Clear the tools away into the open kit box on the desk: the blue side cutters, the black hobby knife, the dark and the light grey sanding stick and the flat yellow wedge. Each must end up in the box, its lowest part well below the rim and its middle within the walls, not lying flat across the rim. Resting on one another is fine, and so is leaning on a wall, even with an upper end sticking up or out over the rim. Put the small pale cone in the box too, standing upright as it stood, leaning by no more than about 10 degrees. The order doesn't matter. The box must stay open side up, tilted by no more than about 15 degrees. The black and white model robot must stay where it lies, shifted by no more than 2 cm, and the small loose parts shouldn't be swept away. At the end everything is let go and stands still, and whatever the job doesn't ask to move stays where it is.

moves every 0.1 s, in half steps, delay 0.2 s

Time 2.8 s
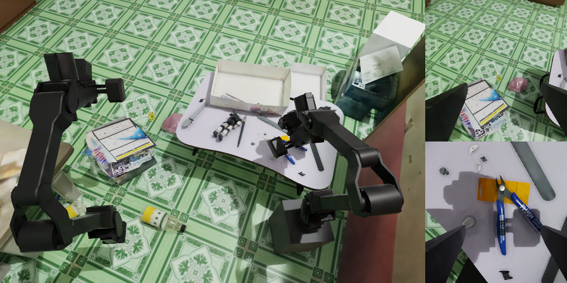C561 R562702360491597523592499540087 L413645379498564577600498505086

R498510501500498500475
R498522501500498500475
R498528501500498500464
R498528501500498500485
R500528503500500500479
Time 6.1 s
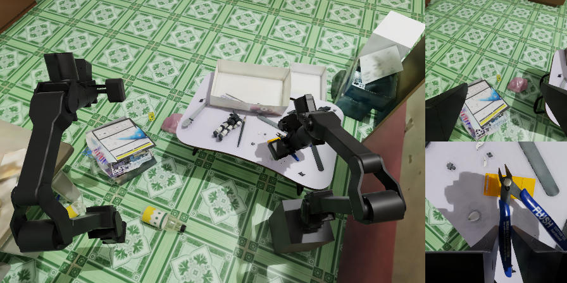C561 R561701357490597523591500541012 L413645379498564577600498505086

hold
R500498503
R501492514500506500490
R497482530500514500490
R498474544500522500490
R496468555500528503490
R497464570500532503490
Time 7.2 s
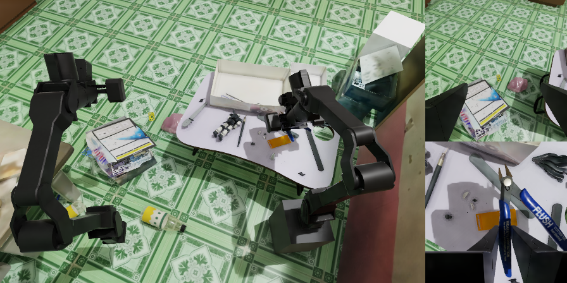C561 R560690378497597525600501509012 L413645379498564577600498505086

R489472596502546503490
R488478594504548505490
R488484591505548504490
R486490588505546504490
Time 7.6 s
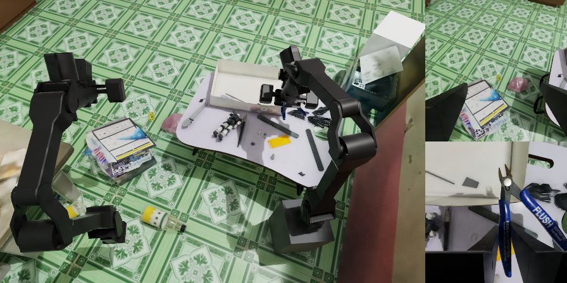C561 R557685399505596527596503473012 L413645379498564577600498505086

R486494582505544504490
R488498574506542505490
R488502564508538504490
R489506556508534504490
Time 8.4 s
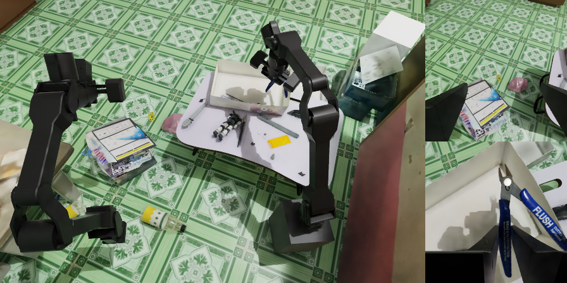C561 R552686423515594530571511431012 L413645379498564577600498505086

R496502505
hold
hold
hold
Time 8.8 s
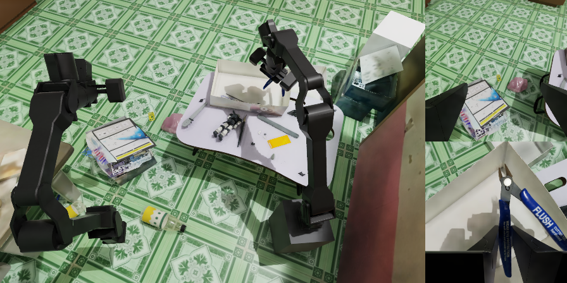C561 R552686425516594530569511429012 L413645379498564577600498505086

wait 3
R501544504497500500490
R499620506489500498490
R500644500486500498490
R499586496489498498490
R500518500
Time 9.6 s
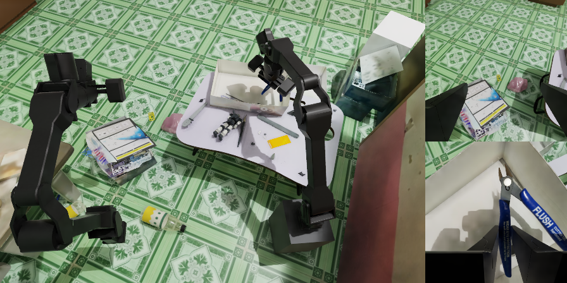C561 R552706424517596523569506428012 L413645379498564577600498505086

R501492504
hold
hold
hold
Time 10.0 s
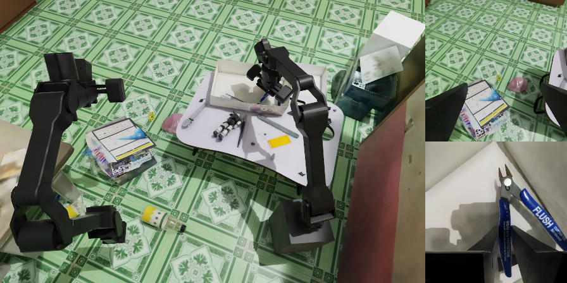C561 R552707425517596523570505429012 L413645379498564577600498505086

hold
R500500500501500502514
R500498500503500500511
R499494498500500500510
R502490499
R500484500
R500482500
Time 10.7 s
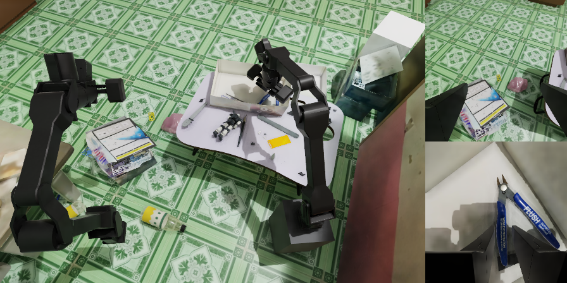C561 R552705425516596524570506429020 L413645379498564577600498505086

R499478498
R499478496
R499478496500500500510
R499478496500500500510
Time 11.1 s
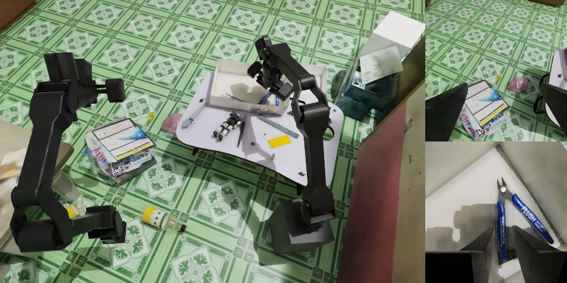C561 R552702424516596523570505429020 L413645379498564577600498505086

R501478494502502499507
R501478494
R500486497
R500494500
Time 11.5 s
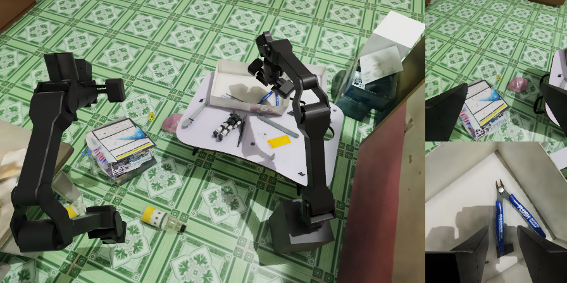C561 R552697423517596524570505428032 L413645379498564577600498505086

hold
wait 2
R499500498500498500500
R502498496498494501500
R504498492497490500500
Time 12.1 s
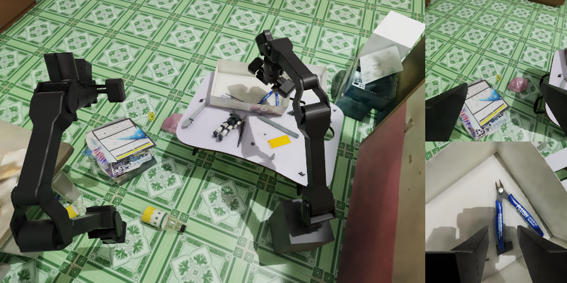C561 R552696423517596524570505428032 L413645379498564577600498505086

R506496488496484498500
R508494487493478498500
R510492483493472498500
R513490480493468498500
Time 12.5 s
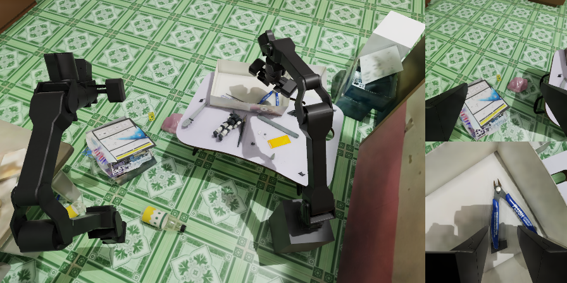C561 R553696421515596523577503436032 L413645379498564577600498505086

R512492476493466498500
R513490473490462497500
R513490470490458497500
R513490468490456497500
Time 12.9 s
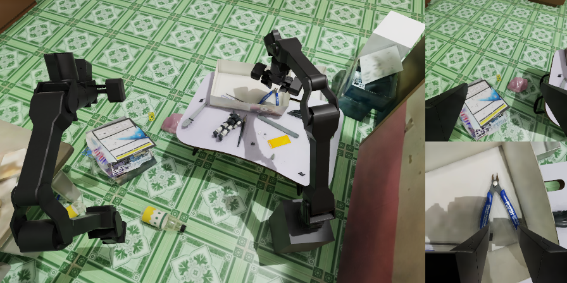C561 R556693416511597520591498459032 L413645379498564577600498505086

R514490465493454498500
R514490465493452498500
R513490463493450498500
R511490462494448499500
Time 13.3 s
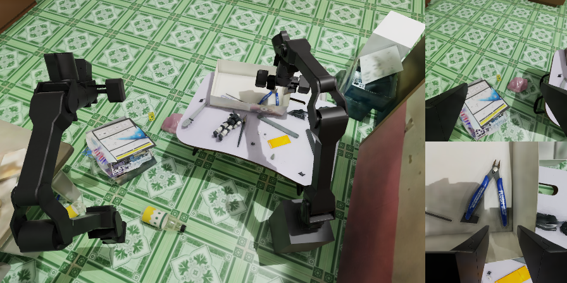C561 R559691409506598517599496490032 L413645379498564577600498505086

R513492460494448499500
R511492462496450501500
R510492460496450501500
R510494460498450501500
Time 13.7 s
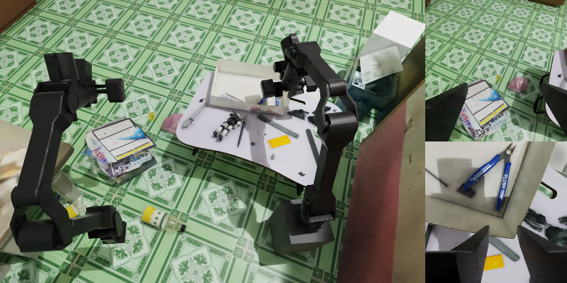C561 R562689403501599514598496521032 L413645379498564577600498505086

R509494461498452501500
R507494462498454501500
R504496465501456502500
R505498466501460502500
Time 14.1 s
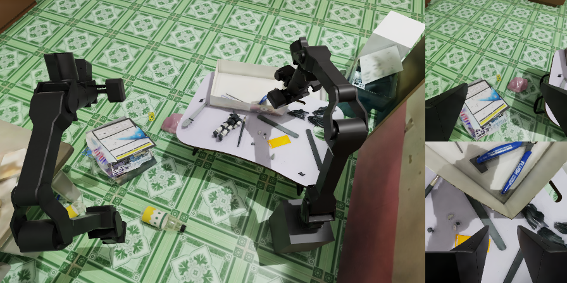C561 R563688394494599512584499555032 L413645379498564577600498505086

R505498469501462502500
R503496473502466503500
R502498476502470503500
R502498479501476502500
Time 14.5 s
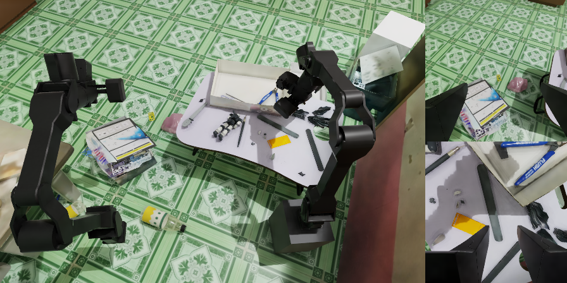C561 R564687388489599510567500574032 L413645379498564577600498505086

R502500483501480502500
R502498489503486500500
R500500493501492502500
hold
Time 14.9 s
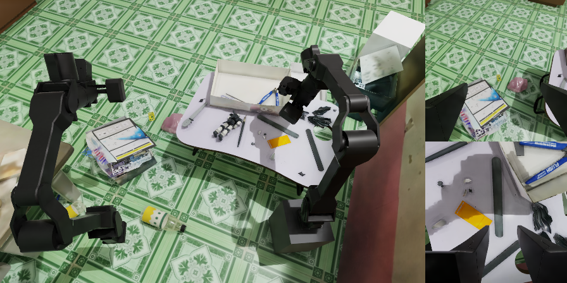C561 R565687385487599510558500581032 L413645379498564577600498504086

hold
hold
hold
hold
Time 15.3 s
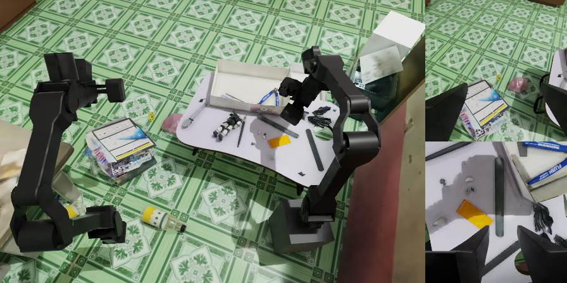C561 R564687385486599510558500582032 L413645379498564577600498504086

R500524503
R500576507
R500616503
R500602497
R500548497
R501510502
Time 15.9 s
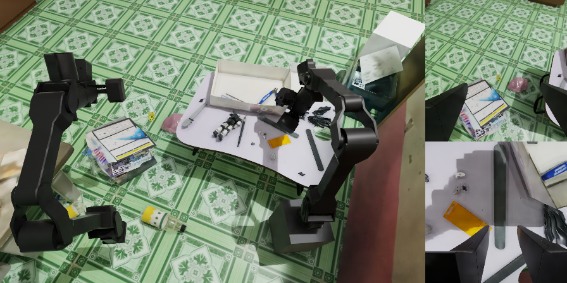C561 R564704385486599510557500582032 L413645379498564577600498504086

hold
hold
hold
hold
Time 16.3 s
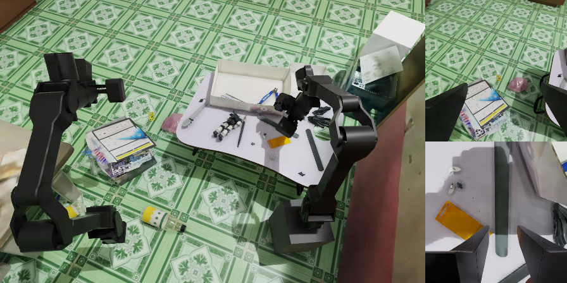C561 R565706385486599510557500582032 L413645379498564577600498504086

R498506501
R500516500
R500522500
R502522499499498498500
R502520499
R500522500
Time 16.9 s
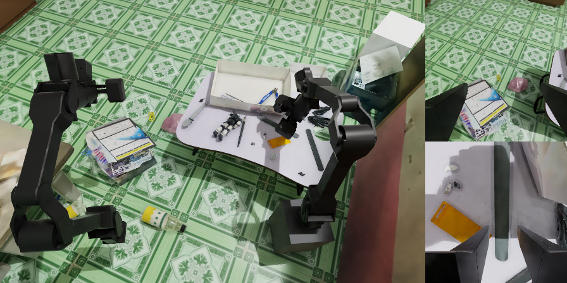C561 R565709385486599510557500582032 L413645379498564577600498504086

R500522500
R501520502
R500514500
R502510499
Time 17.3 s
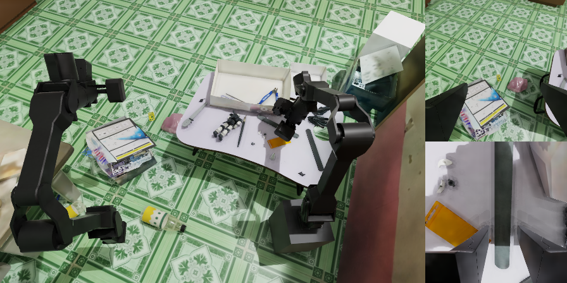C561 R565713385486599510557500582032 L413645379498564577600498504086

R502508499
R502506499
R499504498500500500481
R500502500500500500481
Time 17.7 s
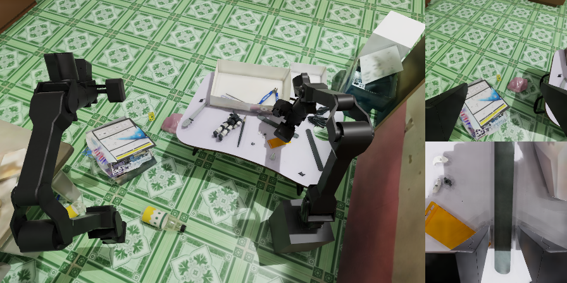C561 R565714385487599510557499582027 L413645379498564577600498504086

R502500499500500500491
hold
hold
hold
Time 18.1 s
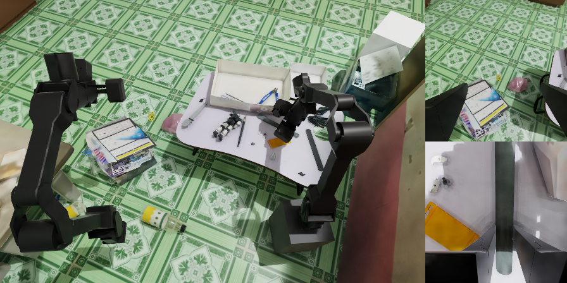C561 R565714385487599510557499582017 L413645379498564577600498504086

R500496500500500500507
R499490498
R500482497
R502474496
R504472492
R503474488
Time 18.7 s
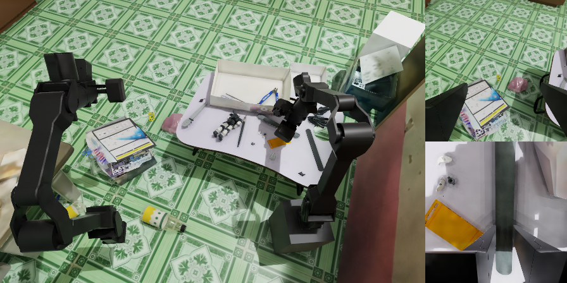C561 R565711384487599510557500582017 L413645379498564577600498504086

R503474488
R505476486
R504474489
R504472492
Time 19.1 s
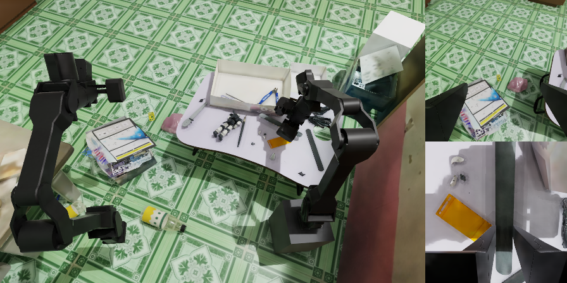C561 R566706381487599510557500582017 L413645379498564577600498504086

R504470495
R502472496
R502470499
R502470499
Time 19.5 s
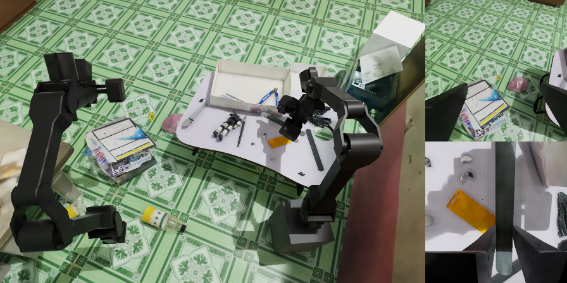C561 R566701380487599510557500582017 L413645379498564577600498504086

R500468500
R498470501
R498470501
R501470502
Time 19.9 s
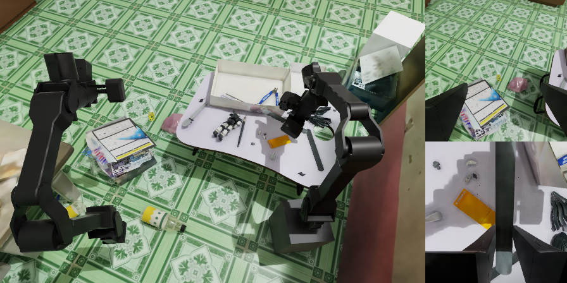C561 R566696380487599510557500582017 L413645379498564577600498504086

R500482500
R501492502
hold
hold
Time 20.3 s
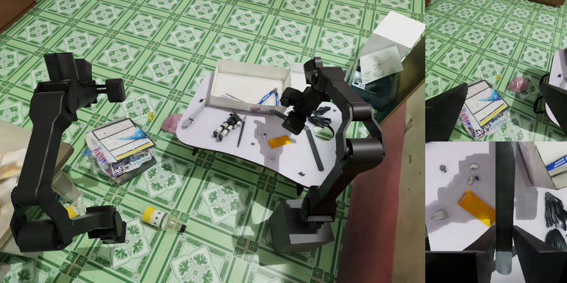C561 R566692380487599510557500582017 L413645379498564577600498504086

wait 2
R497498510502498499500
R488494534507486500500
R477488567514470499500
R467482597523456498500
R454482616529444496500
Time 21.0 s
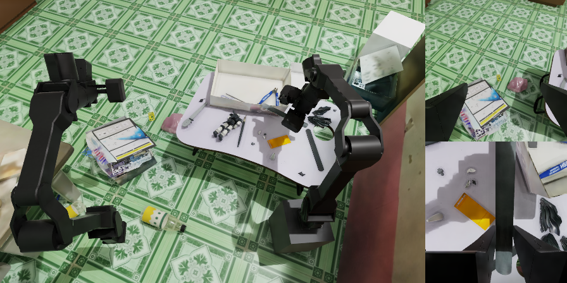C561 R564691386486598513549496587017 L413645379498564577600498504086

R443484627531438495500
R435486633534434492500
R425488628536434491500
R424494616536438488500
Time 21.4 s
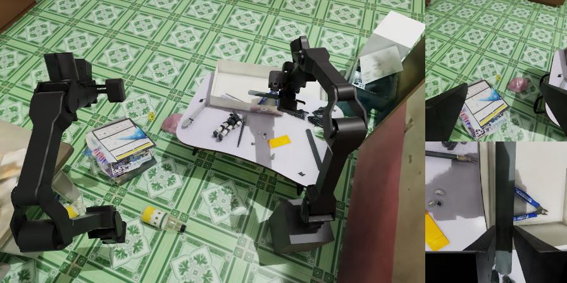C561 R553688411480595526509476597017 L413645379498564577600498504086

R427498599532444489500
R437500579528452491500
R449500558522464493500
R468502534514478495500
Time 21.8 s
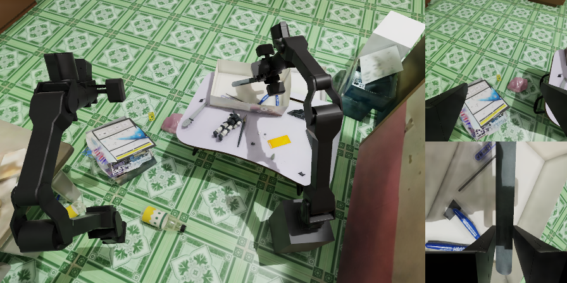C561 R539688431473589537469456584017 L413645379498564577600498504086

R487500512506492498500
R498500504
hold
hold
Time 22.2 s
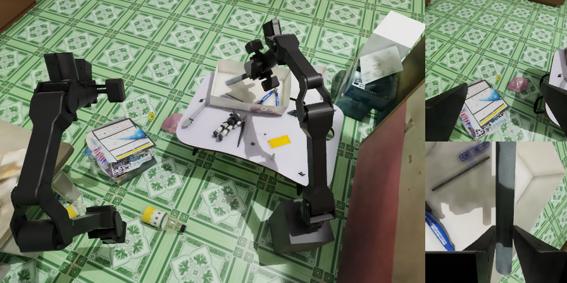C561 R534689435471587539460452578017 L413645379498564577600498504086

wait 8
R499540508496500498500
R497616522488500497500
R497642522485500496500
R497584510492500499500
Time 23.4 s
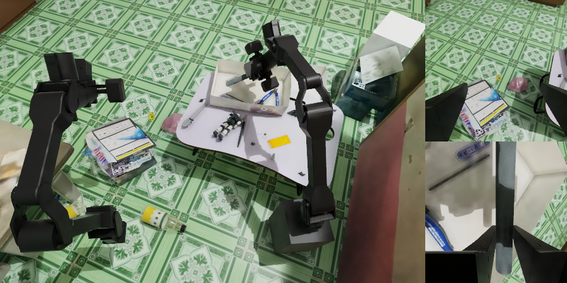C561 R534702438472590535460456581017 L413645379498564577600498504086

R498518504
R500494503
hold
hold
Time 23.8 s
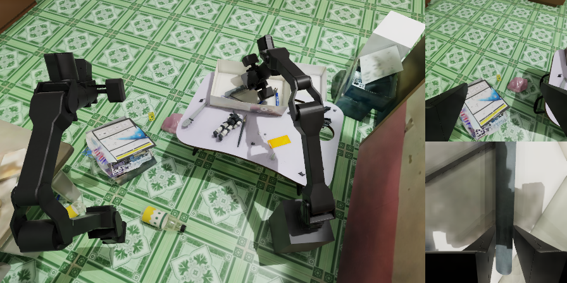C561 R534709439473590533460458581017 L413645379498564577600498504086

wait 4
R499500498499500498515
R500498500499500498515
R498494501500500500509
R500492500
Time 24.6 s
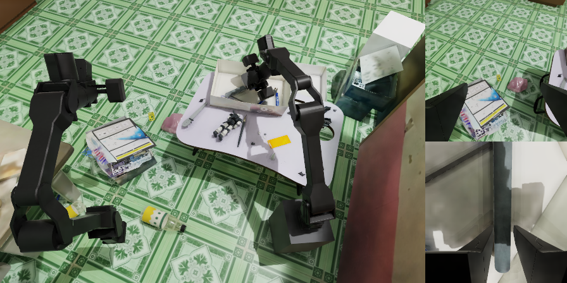C561 R534708439473590533460458581035 L413645379498564577600498504086

R502484499
R499474498
R500472497
R499472496
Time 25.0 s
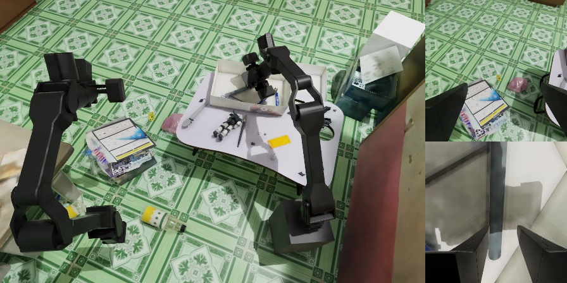C561 R534705439473590533460458581032 L413645379498564577600498504086

R501474494
R501472494503498500500
R501472494
R501474494
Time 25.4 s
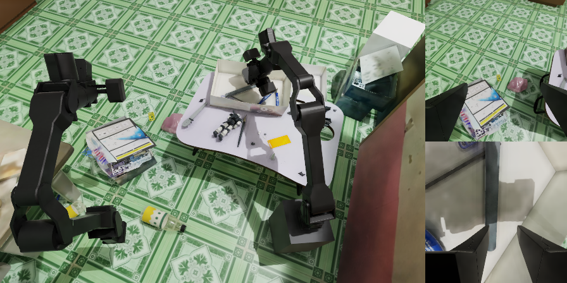C561 R534700438473590534460457581032 L413645379498564577600498504086

R499474496503500500500
R500472497
R502472496503500500500
R501472494503500500500
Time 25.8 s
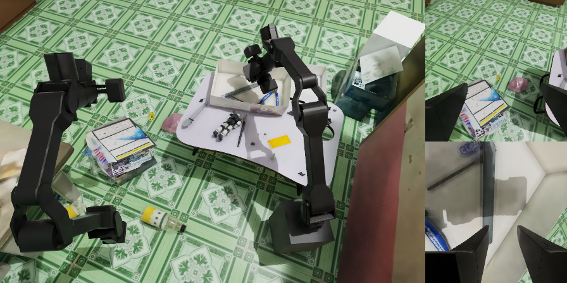C561 R534695437472589535460456580032 L413645379498564577600498504086

R501472494
R501476494503500500500
R501472494
R501474494503500500500
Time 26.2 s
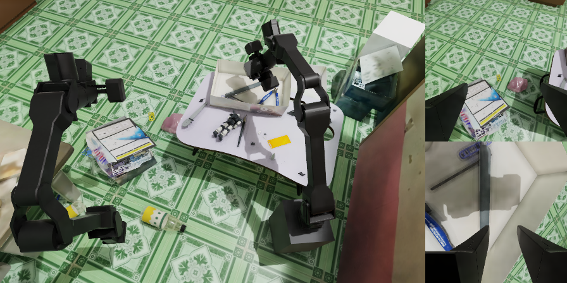C561 R535690436472589537460454579032 L413645379498564577600498504086

R501474494
R502472496503500500500
R502484496
R499494498
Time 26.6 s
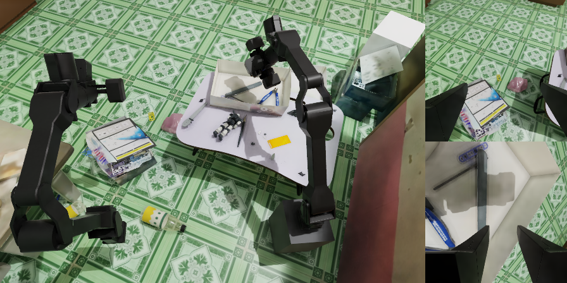C561 R535685435471588538460453579032 L413645379498564577600498504086

hold
hold
hold
R504498499500502500500
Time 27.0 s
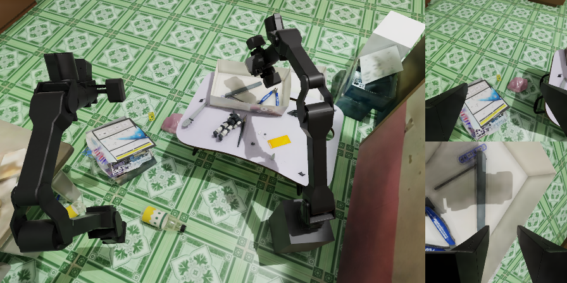C561 R535684435471588539460452578032 L413645379498564577600498504086

R516500495497510502500
R533504488494520505500
R552504479489530506500
R562508469484540509500
R573508461483548510500
R580514450481554512500
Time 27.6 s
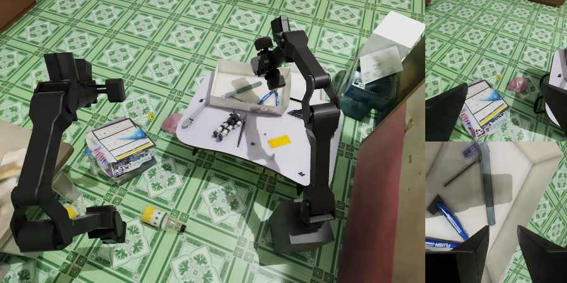C561 R544684431475589538478457587032 L413645379498564577600498504086

R587518440480560513500
R588520427481564514500
R587524416481568514500
R584526408481572514500
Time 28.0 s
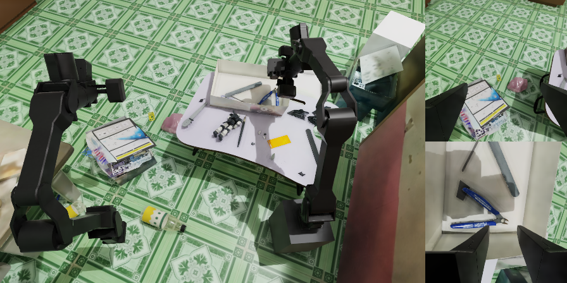C561 R563688417484593534525471592032 L413645379498564577600498504086

R579530402481572514500
R570534396482572513500
R562536392482570513500
R552538392484568512500
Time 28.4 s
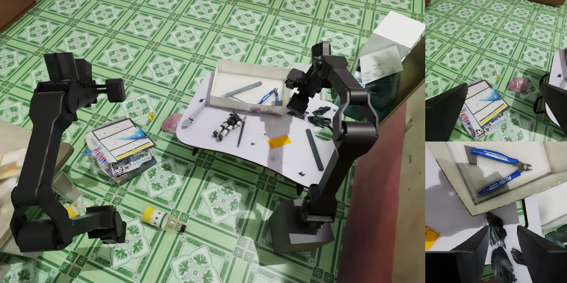C561 R577693400491595529565484575032 L413645379498564577600498504086

R544536395486564511500
R534536402486560508500
R526536411488554507500
R519532421490546507500
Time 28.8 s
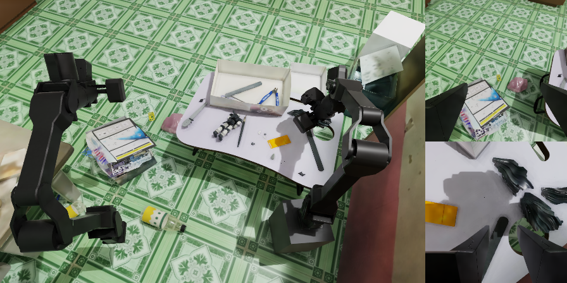C561 R587701376497598521594496535032 L413645379498564577600498504086

R512526436494538505500
R508520454495528504500
R505512474497516502500
R503504488500506500500
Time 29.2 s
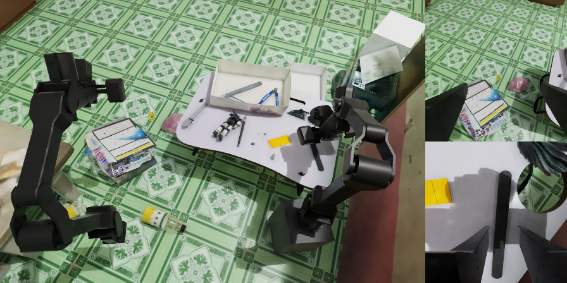C561 R590705365498599517599500512032 L413645379498564577600498504086

hold
hold
hold
hold
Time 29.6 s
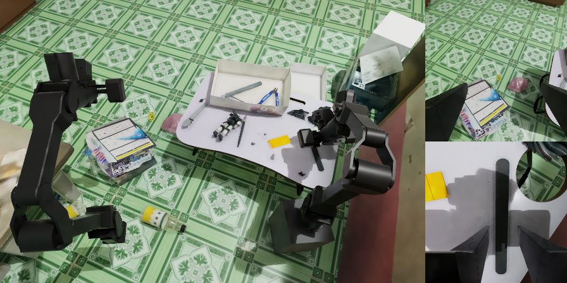C561 R590706364498598517599500511032 L413645379498564577600498504086

R501508502
R500516503
R498522501
R499522498497500500500
R499522498
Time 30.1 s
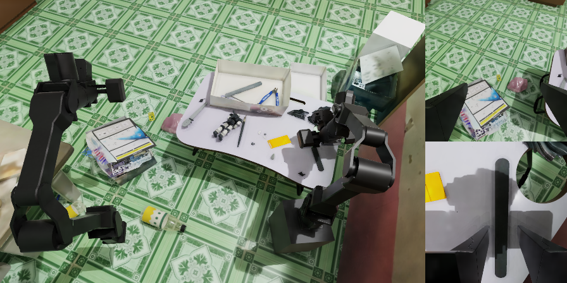C561 R590708364499598517599500510032 L413645379498564577600498504086

R500522500
R500520500
R500518500
R500514500
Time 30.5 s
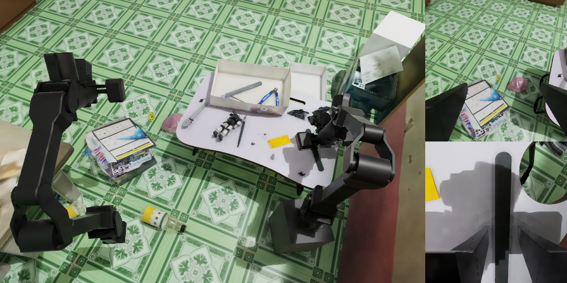C561 R590712364499599517599499510032 L413645379498564577600498504086

R499512498
R499508498
R500506497
R500502500500500500479
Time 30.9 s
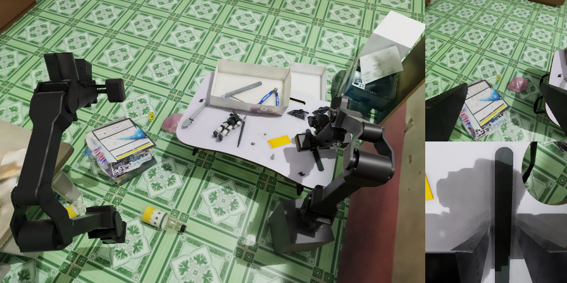C561 R590714364499599517599499510032 L413645379498564577600498504086

R500502500500500500479
R499502498500500500492
hold
hold
